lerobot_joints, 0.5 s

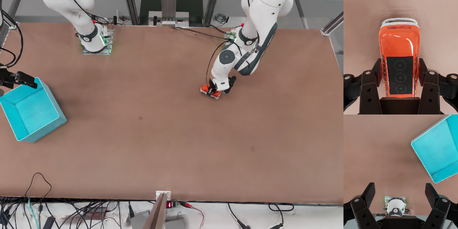R joints 0 3 -3 -94 0 91 -4, 546 -549 416, -12 0 -99, 3 -100 -1, 88. L joints -14 13 -18 -149 11 161 -103, 356 281 28, -1 1 -100, 87 -49 -1, 50. Camera 860 28 1031, -32 0 -95, -2 100 1
{"right_j1.pos": 0.0, "right_j2.pos": 2.8, "right_j3.pos": -2.6, "right_j4.pos": -93.8, "right_j5.pos": 0.2, "right_j6.pos": 90.9, "right_j7.pos": -3.8, "right_grip.pos": 100, "left_j1.pos": -13.9, "left_j2.pos": 13.1, "left_j3.pos": -17.5, "left_j4.pos": -149.3, "left_j5.pos": 11.1, "left_j6.pos": 160.6, "left_j7.pos": -103.1, "left_grip.pos": 58}

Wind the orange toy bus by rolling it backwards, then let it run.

{"right_j1.pos": 0.0, "right_j2.pos": 2.8, "right_j3.pos": -2.6, "right_j4.pos": -93.8, "right_j5.pos": 0.2, "right_j6.pos": 90.9, "right_j7.pos": -3.8, "right_grip.pos": 100, "left_j1.pos": -12.5, "left_j2.pos": 13.0, "left_j3.pos": -16.3, "left_j4.pos": -150.0, "left_j5.pos": 9.0, "left_j6.pos": 161.6, "left_j7.pos": -105.1, "left_grip.pos": 12}
